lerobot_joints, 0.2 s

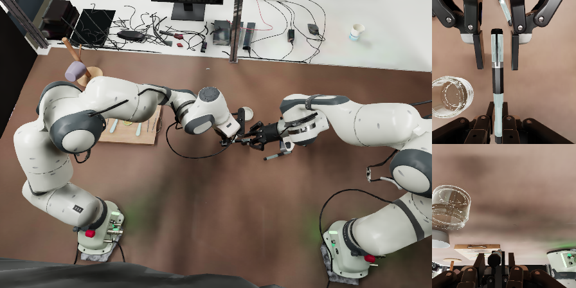R joints 25 10 16 -137 100 144 40, 362 -71 157, -2 80 -60, -100 -2 0, 33. L joints -22 23 -34 -119 8 150 32, 361 -3 138, 0 -26 -97, -100 -1 0, 12. Camera -146 23 1168, 43 3 -90, 8 -100 1
{"right_j1.pos": 25.1, "right_j2.pos": 10.2, "right_j3.pos": 16.4, "right_j4.pos": -137.1, "right_j5.pos": 99.6, "right_j6.pos": 143.9, "right_j7.pos": 40.1, "right_grip.pos": 38, "left_j1.pos": -21.7, "left_j2.pos": 23.2, "left_j3.pos": -33.8, "left_j4.pos": -118.6, "left_j5.pos": 7.7, "left_j6.pos": 149.7, "left_j7.pos": 31.8, "left_grip.pos": 14}

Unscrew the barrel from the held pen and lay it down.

{"right_j1.pos": 23.4, "right_j2.pos": 10.5, "right_j3.pos": 15.7, "right_j4.pos": -138.2, "right_j5.pos": 103.6, "right_j6.pos": 138.8, "right_j7.pos": 34.9, "right_grip.pos": 37, "left_j1.pos": -16.2, "left_j2.pos": 22.4, "left_j3.pos": -38.0, "left_j4.pos": -124.2, "left_j5.pos": 2.6, "left_j6.pos": 158.2, "left_j7.pos": 37.8, "left_grip.pos": 0}
